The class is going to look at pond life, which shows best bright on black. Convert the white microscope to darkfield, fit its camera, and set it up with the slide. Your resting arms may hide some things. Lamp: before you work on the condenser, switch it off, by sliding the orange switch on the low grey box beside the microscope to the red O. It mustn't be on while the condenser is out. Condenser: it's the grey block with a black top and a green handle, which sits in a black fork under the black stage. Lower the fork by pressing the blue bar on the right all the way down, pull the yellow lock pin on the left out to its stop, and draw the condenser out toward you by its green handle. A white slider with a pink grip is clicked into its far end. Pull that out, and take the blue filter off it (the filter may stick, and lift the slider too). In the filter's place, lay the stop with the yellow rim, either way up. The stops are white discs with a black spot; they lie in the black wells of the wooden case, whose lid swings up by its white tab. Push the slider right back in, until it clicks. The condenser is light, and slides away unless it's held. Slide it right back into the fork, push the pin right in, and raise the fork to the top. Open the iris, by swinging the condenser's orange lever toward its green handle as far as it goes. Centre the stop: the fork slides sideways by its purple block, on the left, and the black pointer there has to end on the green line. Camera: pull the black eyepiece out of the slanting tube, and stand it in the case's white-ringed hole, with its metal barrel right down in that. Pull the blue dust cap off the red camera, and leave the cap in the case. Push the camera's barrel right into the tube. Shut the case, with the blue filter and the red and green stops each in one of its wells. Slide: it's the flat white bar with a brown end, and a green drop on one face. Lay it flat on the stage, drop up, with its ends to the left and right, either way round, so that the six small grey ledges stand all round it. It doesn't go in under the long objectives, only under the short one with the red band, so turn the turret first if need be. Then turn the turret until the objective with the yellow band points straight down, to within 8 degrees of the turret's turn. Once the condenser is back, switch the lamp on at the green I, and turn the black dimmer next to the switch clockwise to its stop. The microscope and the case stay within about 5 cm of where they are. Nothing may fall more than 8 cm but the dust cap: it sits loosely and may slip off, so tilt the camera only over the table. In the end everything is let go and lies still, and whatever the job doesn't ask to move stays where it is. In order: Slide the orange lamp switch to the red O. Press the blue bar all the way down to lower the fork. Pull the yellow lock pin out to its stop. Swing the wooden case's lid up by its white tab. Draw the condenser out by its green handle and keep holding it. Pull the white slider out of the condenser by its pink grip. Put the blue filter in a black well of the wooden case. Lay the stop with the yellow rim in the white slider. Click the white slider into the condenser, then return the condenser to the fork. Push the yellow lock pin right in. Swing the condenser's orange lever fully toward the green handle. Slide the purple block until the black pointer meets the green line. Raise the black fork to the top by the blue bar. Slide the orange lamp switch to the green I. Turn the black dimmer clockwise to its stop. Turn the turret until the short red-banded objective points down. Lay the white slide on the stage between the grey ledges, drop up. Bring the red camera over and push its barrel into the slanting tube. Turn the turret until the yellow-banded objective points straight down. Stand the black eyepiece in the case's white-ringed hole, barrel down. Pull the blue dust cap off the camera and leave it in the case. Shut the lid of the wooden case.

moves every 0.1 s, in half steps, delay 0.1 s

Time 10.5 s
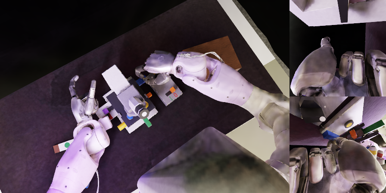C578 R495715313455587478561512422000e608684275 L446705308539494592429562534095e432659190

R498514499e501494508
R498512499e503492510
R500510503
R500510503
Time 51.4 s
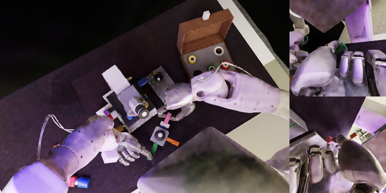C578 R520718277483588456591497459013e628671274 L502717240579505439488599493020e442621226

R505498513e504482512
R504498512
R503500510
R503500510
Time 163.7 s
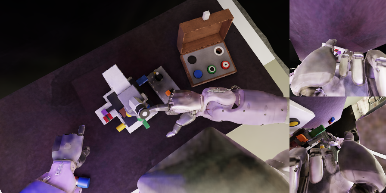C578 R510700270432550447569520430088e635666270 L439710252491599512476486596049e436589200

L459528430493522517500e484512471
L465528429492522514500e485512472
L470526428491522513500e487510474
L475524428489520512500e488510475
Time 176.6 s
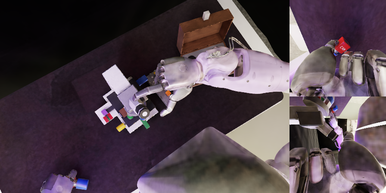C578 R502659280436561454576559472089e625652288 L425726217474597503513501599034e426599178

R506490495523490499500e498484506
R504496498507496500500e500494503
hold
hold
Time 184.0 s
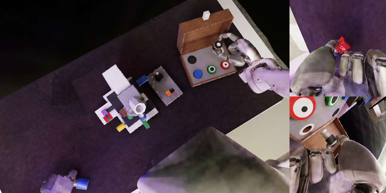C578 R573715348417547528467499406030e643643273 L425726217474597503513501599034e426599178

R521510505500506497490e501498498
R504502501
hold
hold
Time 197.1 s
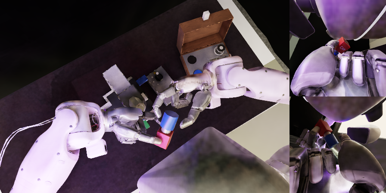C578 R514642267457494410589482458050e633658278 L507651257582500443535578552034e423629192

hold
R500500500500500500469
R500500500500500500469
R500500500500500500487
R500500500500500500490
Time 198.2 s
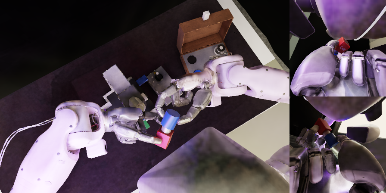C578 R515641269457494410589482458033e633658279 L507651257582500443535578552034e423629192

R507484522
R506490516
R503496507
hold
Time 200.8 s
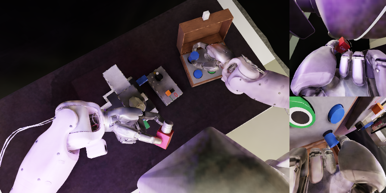C578 R548723340437577512481500402033e640659268 L507651257582500443535578552034e423629192

R498504499497500500490
R498506499494500498490
R500508497492500497490
R500508500494500498490
R500508500494500498490
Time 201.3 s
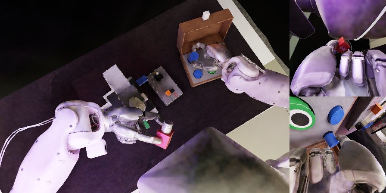C578 R548724339438578509481496402033e640659269 L507651257582500443535578552034e423629192

R500508500492500497490
R500508500493502495490
R500504500
R501504498
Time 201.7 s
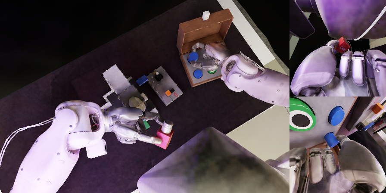C578 R548725340440579506480492402033e639660269 L507651257582500443535578552034e423629192

R501504498
hold
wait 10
R501502498498500499522
R501502498498500499522
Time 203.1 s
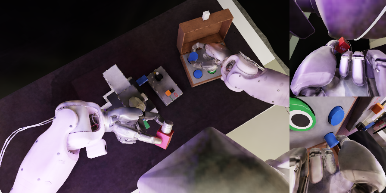C578 R548725340440580506480492402035e639660269 L507651257582500443535578552034e423629192

R501504498500500500514
hold
hold
hold
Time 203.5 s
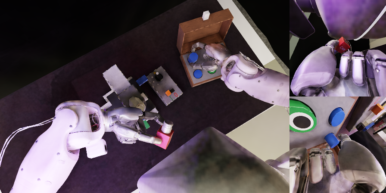C578 R548726340440580506480492402049e639659269 L507651257582500443535578552034e423629192

hold
R508490499
R514480498
R517476500
R517478500
R516478499
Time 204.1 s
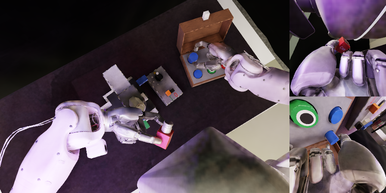C578 R551722339440580506480492402049e641653270 L507651257582500443535578552034e423629192

R517478497
R518478498
R513482499
R506492499
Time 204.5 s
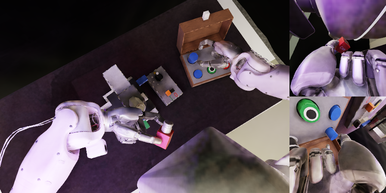C578 R555718339440580506480492402049e643644273 L507651257582500443535578552034e423629192

hold
hold
hold
R473480493497498508500e501512496
R413430481493490527500e501550481
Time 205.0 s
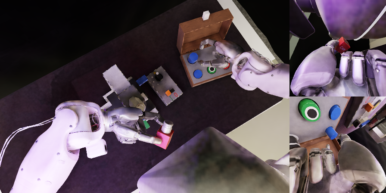C578 R554716339439579505481492402050e643643273 L507651257582500443535578552034e423629192

R367370467493482544500e495588465
R368324461500480552500e486606458
R407324466506482543500e476598461
R453380477508488527500e478564475
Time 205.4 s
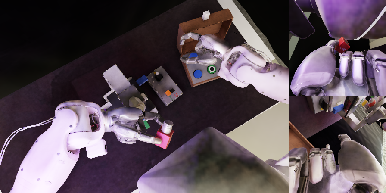C578 R530687332418557494497486401050e641658267 L507651257582500443535578552034e423629192

R484452491504496512500e490526490
R497492498
hold
hold
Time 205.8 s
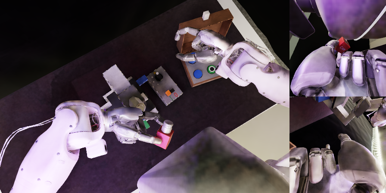C578 R526677330414550493502489401050e639665265 L507651257582500443535578552034e423629192

hold
R503504507501498496500e498500503
R507510525504496491500e492502511
R515516548507494483500e486504520
R526522567509492477500e479506527
R538526581508492471500e473506535
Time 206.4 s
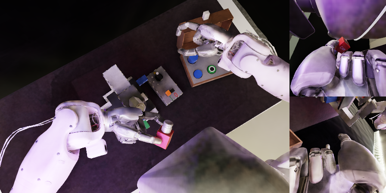C578 R529680337419558492504492400050e637665268 L507651257582500443535578552034e423629192

R551528587504492466500e470502540
R560524589500494466500e467496543
R566518583494496467500e468492546
R571512572489496468500e469488544
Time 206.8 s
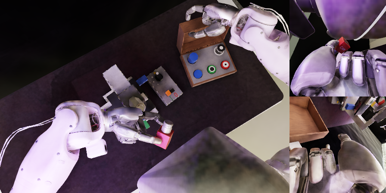C578 R540686355437577489508491401050e630665276 L507651257582500443535578552034e423629192

R569506558487498474500e472484539
R559500544486500478500e478484531
R548498529487502484500e483486525
R528498515493502493500e491492513
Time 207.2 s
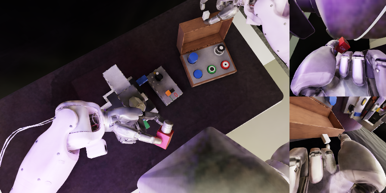C578 R554687366453586480506480402050e625662283 L507651257582500443535578552034e423629192

R511500505e497498505
hold
hold
hold
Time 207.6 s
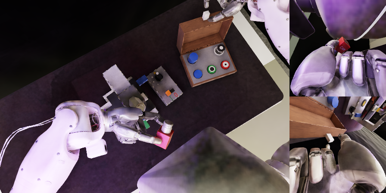C578 R557687368454586478505478403050e624662284 L507651257582500443535578552034e423629192

hold
R495510494
R491520489
R493516493
R495512494e512486501
R493516493e514482500
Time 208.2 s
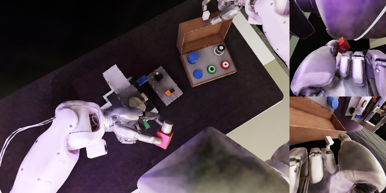C578 R555690366454586478505478403050e625662283 L507651257582500443535578552034e423629192

R502506487
R506494477504500501500
R510492475507500500500
R510492475
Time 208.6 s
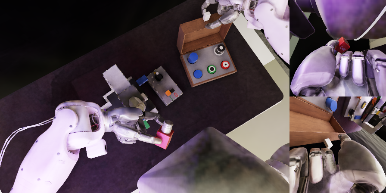C578 R555690362454586480506481402050e631658281 L507651257582500443535578552034e423629192

R510492475504500501500
R508494481
R509498480503500500500
R510498475504500501500e534452483
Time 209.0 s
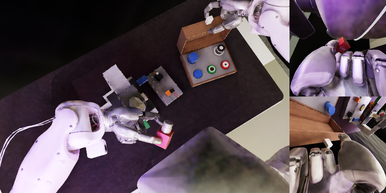C578 R557689357453587483506483402050e637653277 L507651257582500443535578552034e423629192

R509498477504500501500e532446486
R509498477504500501500
R510498475504500501500
R508500474504500501500
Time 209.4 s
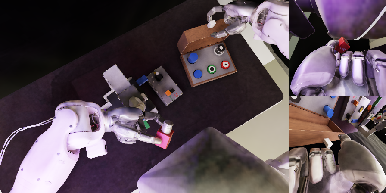C578 R559687352452587486506487401050e642647273 L507651257582500443535578552034e423629192

R510502473
R510504473503500502500
R510504473506500502500
R510504473
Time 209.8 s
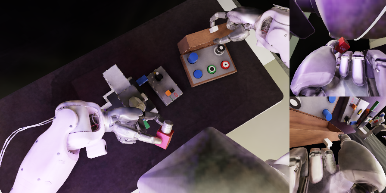C578 R561688346451587489506491401050e644654266 L507651257582500443535578552034e423629192

R510502473503500502500
R508502479
R506506477503500502500
R507506476506500502500
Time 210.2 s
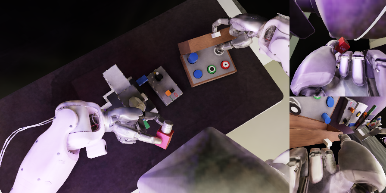C578 R563688342450586492506494400050e644660258 L507651257582500443535578552034e423629192

R508508474506500502500
R508506474
R508506474503500502500
R508506479503500502500
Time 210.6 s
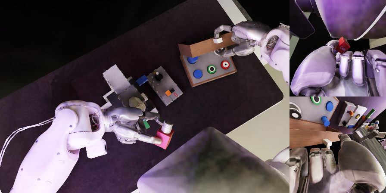C578 R564689336449586495507498400050e645664251 L507651257582500443535578552034e423629192

R505506482504502501500
R505506482504500501500
R506508485503500502500
R505508486e494518474
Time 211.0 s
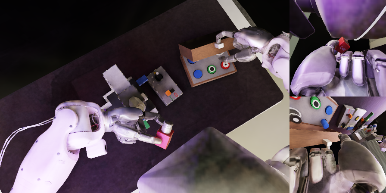C578 R566690333449586497506500400050e645666246 L507651257582500443535578552034e423629192

R505506486503500502500e493518475
R504504488
R502504490
R502504490503500500500
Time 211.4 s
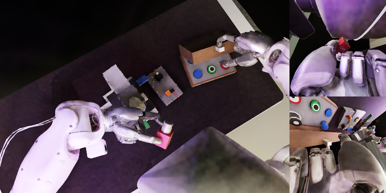C578 R567692330448585498506502400050e644668241 L507651257582500443535578552034e423629192

R501504491
R502502494
R501502496e492512487
R502504494502500501500e490514486
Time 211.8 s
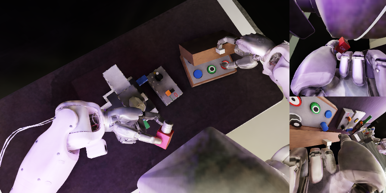C578 R567692329448585499506503400050e644669239 L507651257582500443535578552034e423629192

R502502494
R502502494
R502504494502500501500
R502504494
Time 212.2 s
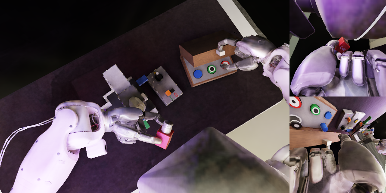C578 R567693327447585500506504400050e643671237 L507651257582500443535578552034e423629192

R502504494502500501500
R501502496
R501502496503500500500e494510488
R502502494e493512485
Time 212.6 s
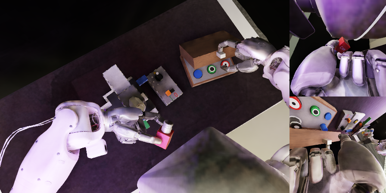C578 R568694326447585501506505400050e643671235 L507651257582500443535578552034e423629192

R501504491
R501502496
hold
hold
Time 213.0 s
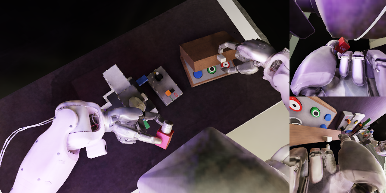C578 R568694325447585501506506400050e642672233 L507651257582500443535578552034e423629192

hold
hold
hold
hold
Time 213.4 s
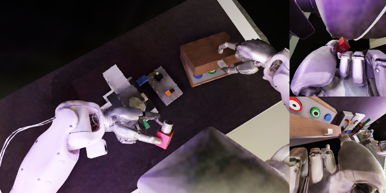C578 R568694325447585501506506400050e642672233 L507651257582500443535578552034e423629192

hold
hold
hold
hold
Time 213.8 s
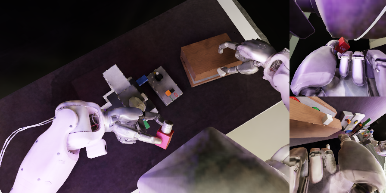C578 R568694325447585501506506400050e642672233 L507651257582500443535578552034e423629192

hold
hold
hold
hold
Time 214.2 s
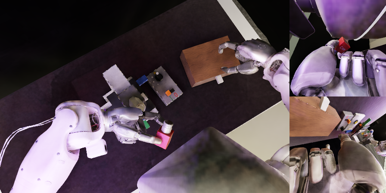C578 R568694325447585501506506400050e642672233 L507651257582500443535578552034e423630192

hold
L500498500500498497490e499504494
L505492503494492491490e498508489
L509482509487484481490e497514483
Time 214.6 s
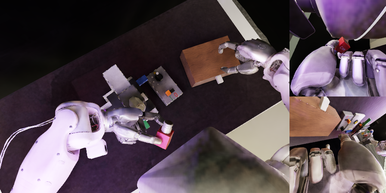C578 R568694325447585501506506400050e642672233 L508651257584497445536578551034e423631190

L508476513478476472490e497520476
L506472516470472466490e497524469
L499472522464468465490e498526464
L492478526458466463490e500526458
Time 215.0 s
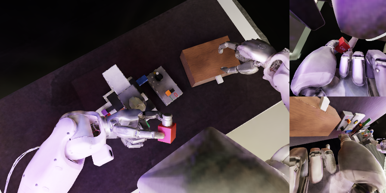C578 R568694325447585501506506400050e642672233 L509646260588471463544578544034e423634186

L485486528449464462490e501526454
L478498528444464461490e503524451
L473510525440468463490e505520452
L472522522439472465490e506518453
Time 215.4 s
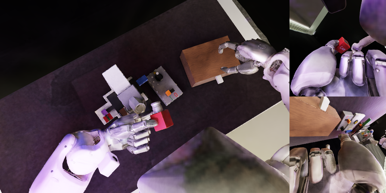C578 R568694325447585501506506400050e642672233 L506643266580440504557577527034e423640176

L474534513440476467490e506514453
L478540507440480470490e507508456
L484542498444486472490e506504460
L489540492451490475490e507502466
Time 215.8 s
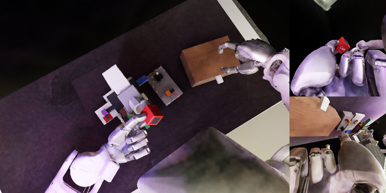C578 R568694325447585501506506400050e642672233 L501650268560434546573569504034e424642167

L494534491461492482490e505502472
L497526490470496486490e504500481
L499516494483498493490e502500490
L500506497494500498490e501500496
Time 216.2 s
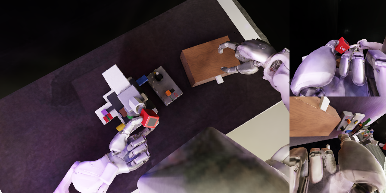C578 R568694325447585501506506400050e642672233 L499656267549442565581558491034e425643161

hold
hold
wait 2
L498504503497494498490
L495510507493490495490
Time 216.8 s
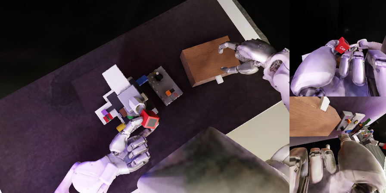C578 R568694325447585501506506400050e642672233 L499657267548443566581558490034e425643161

L494512508495494497490
L494510508
L495508507
L497508505
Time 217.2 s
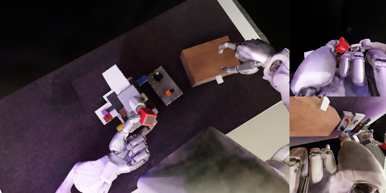C578 R568694325447585501506506400050e642672233 L498659268545443569583555492034e426644161

L495510507
L494510505
L494512505
L493512507
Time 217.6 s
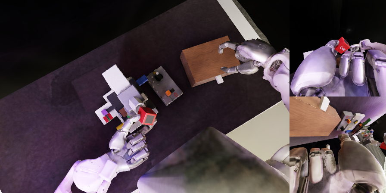C578 R568694325447585501506506400050e642672233 L498659269545443568583555492034e426644162

L493512507
L497508505e496492509
L497508505e496490509
L497506505
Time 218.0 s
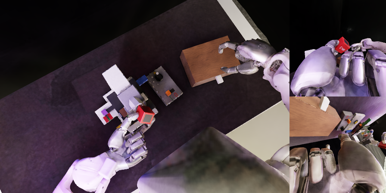C578 R568694325447585501506506400050e642672233 L497661270545443569583555492034e425644163

L497506505
L494508505
L494510505
L495510507
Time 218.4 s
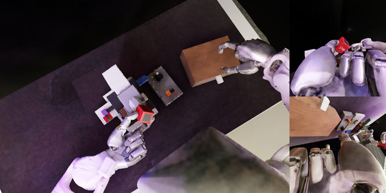C578 R568694325447585501506506400050e642672233 L496662271545443569583555491034e425644164

L495510507
L495506504
L496504502
L499504502
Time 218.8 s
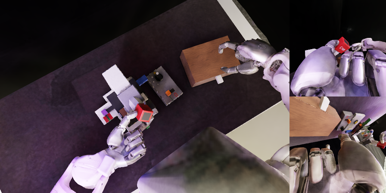C578 R568694325447585501506506400050e642672233 L496663272545443569583555492034e425644165

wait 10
L497504500
L496506502
L498504503
L499504502
L497504500
hold
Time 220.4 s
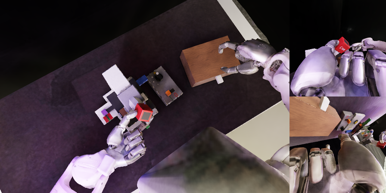C578 R568694325447585501506506400050e642672233 L496663272545443569583555492034e425645165

hold
hold
L500502500500500500516
L500502500500500500516
L499502502500500500511
